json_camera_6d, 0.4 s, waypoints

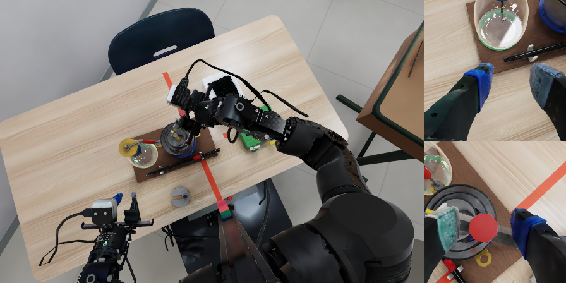R -85 -76 583, -68 -8 73, 33 -92 21, 38. L -227 146 562, -4 -64 77, 100 -5 1, 31. Camera 770, 0 -20 -98
{"right": {"position": [-0.085, -0.076, 0.583], "rotation": [-0.658, -0.383, -0.648, 0.332, -0.920, 0.207], "gripper": 0.038}, "left": {"position": [-0.227, 0.146, 0.562], "rotation": [-0.030, -0.765, -0.643, 0.999, -0.046, 0.008], "gripper": 0.031}}

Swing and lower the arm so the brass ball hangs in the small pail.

{"right": {"position": [-0.053, -0.056, 0.571], "rotation": [-0.663, -0.351, -0.661, 0.284, -0.935, 0.212], "gripper": 0.040}, "left": {"position": [-0.227, 0.146, 0.562], "rotation": [-0.031, -0.765, -0.644, 0.999, -0.048, 0.009], "gripper": 0.032}}
